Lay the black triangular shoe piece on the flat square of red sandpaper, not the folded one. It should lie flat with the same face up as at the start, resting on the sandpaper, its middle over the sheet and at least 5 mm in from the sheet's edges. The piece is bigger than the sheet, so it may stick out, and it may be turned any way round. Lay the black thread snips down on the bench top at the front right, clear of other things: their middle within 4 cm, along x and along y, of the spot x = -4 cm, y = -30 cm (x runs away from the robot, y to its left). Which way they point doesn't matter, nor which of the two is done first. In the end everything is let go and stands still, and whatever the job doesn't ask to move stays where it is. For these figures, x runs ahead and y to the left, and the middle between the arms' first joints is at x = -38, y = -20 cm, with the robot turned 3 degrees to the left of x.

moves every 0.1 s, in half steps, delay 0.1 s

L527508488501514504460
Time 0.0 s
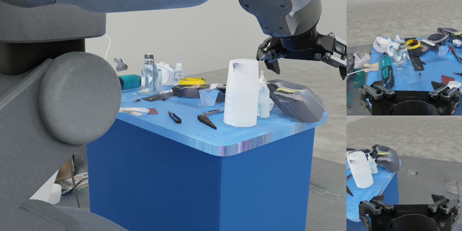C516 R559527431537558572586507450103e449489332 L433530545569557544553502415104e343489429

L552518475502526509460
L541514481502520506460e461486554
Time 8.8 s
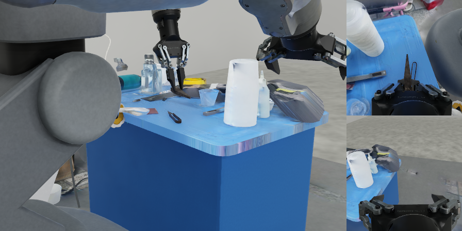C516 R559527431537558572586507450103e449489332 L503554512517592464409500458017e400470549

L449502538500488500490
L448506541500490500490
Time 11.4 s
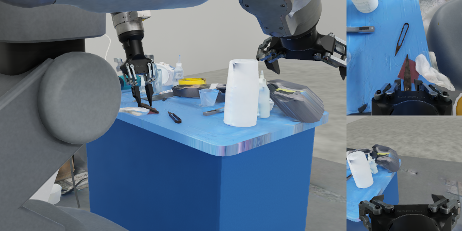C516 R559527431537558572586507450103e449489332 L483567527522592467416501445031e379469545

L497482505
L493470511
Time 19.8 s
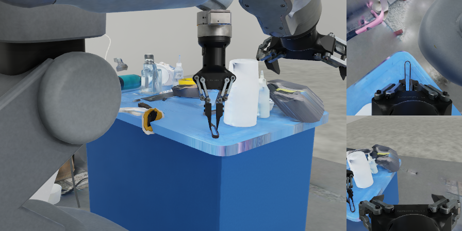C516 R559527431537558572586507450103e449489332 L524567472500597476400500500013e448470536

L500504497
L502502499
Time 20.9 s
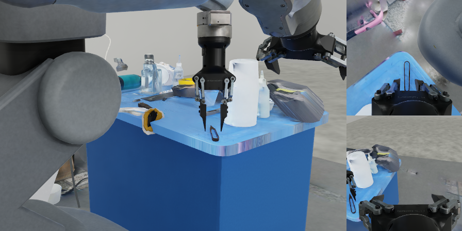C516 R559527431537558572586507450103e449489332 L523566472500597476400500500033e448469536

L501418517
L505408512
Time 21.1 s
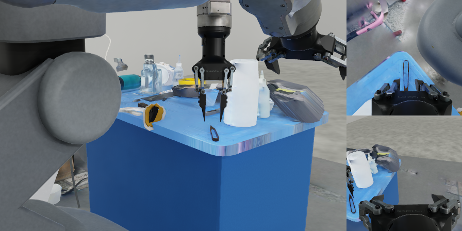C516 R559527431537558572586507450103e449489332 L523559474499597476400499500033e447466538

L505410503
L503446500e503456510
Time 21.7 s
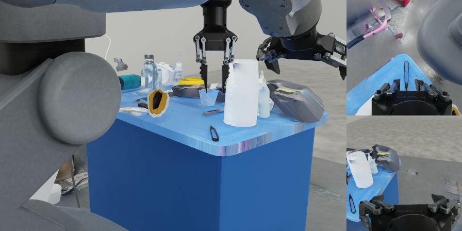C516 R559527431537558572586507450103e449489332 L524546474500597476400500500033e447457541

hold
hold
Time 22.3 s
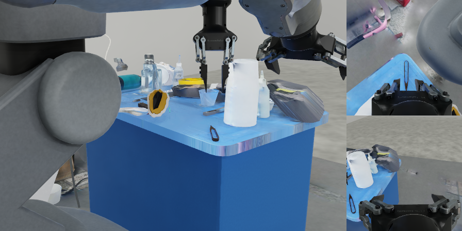C516 R559527431537558572586507450103e449489332 L524546475500597476400500500033e447457541

hold
hold
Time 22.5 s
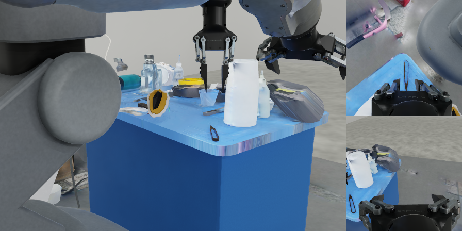C516 R559527431537558572586507450103e449489332 L524546475500597476400500500033e447457541

hold
hold
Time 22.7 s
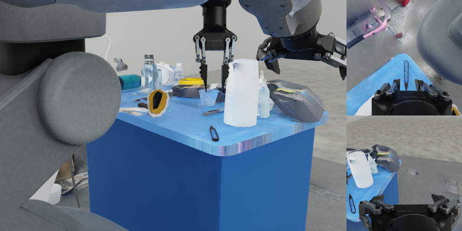C516 R559527431537558572586507450103e449489332 L524546475500597476400500500033e447457541

done
